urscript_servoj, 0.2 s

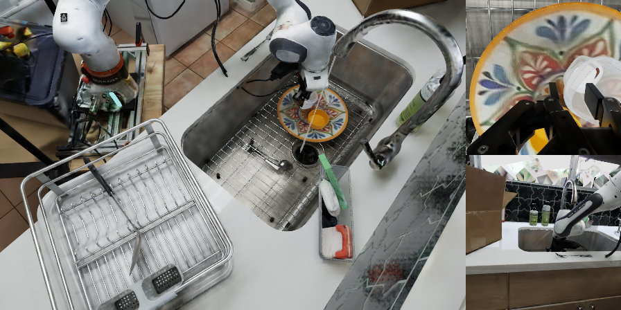R joints 0 42 -10 -99 17 143 24, 675 -98 95, 7 6 -100, 71 70 9, 35. Camera 367 -756 976, 3 46 -89, 100 -8 0
servoj([0.0016, 0.7305, -0.1725, -1.7214, 0.3030, 2.4959, 0.4212])
rq_move(153)

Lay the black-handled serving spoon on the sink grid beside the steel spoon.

servoj([0.0053, 0.7270, -0.1769, -1.7220, 0.2965, 2.4878, 0.4295])
rq_move(152)
